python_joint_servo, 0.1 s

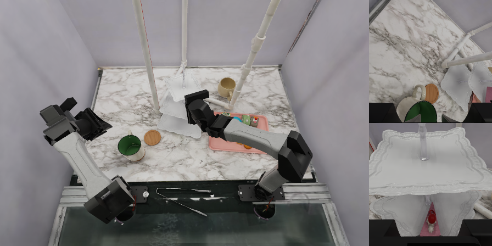R joints 52 91 66 -9 27 18, 322 2 172, 82 30 -49, 34 -94 -2, 27. L joints 40 61 69 -70 38 -2, 210 344 243, 68 -23 -69, 31 -77 56, 32. Camera -167 42 961, 49 -1 -87, -1 -100 0
right.servo_j([0.906, 1.583, 1.155, -0.157, 0.476, 0.320])
right.gripper.move(0.027)
left.servo_j([0.700, 1.063, 1.212, -1.219, 0.663, -0.038])
left.gripper.move(0.032)

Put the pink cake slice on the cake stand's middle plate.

right.servo_j([0.905, 1.584, 1.154, -0.159, 0.465, 0.314])
right.gripper.move(0.021)
